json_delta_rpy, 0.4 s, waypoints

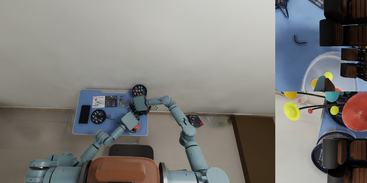R 517 -95 79, 51 -51 -70, -40 -85 33, 137, tips -79 -45 123, -122 -198 97, -97 -212 92, -14 -81 61, 5 -92 53. L 372 -4 55, 5 34 -94, 93 -35 -7, 26, tips -73 81 102, -72 114 108, -49 126 108, -12 82 62, 8 92 53. Camera 67 -44 1285, 42 0 -91, 3 -100 2

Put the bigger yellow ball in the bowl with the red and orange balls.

{"right": {"position": {"x": 0.1, "y": 0.2, "z": 0.8}, "rotation": {"roll": 0.0, "pitch": 0.2, "yaw": 0.1}, "grip": 0.95, "thumb": {"thumb_x": -0.2, "thumb_y": -0.8, "thumb_z": -0.2}, "index": {"index_x": 0.7, "index_y": 1.1, "index_z": 1.0}, "middle": {"middle_x": 0.7, "middle_y": 1.1, "middle_z": 1.0}, "ring": {"ring_x": 0.0, "ring_y": -0.2, "ring_z": 0.5}, "little": {"little_x": 0.0, "little_y": 0.1, "little_z": -0.3}}, "left": {"position": {"x": -14.9, "y": 27.0, "z": 70.1}, "rotation": {"roll": -0.4, "pitch": 0.1, "yaw": 0.2}, "grip": 0.39, "thumb": {"thumb_x": -1.5, "thumb_y": -5.6, "thumb_z": 5.1}, "index": {"index_x": -6.6, "index_y": 16.2, "index_z": 5.7}, "middle": {"middle_x": -6.4, "middle_y": 16.8, "middle_z": 4.7}, "ring": {"ring_x": 0.0, "ring_y": -0.3, "ring_z": -0.7}, "little": {"little_x": 0.0, "little_y": -0.1, "little_z": -0.2}}}
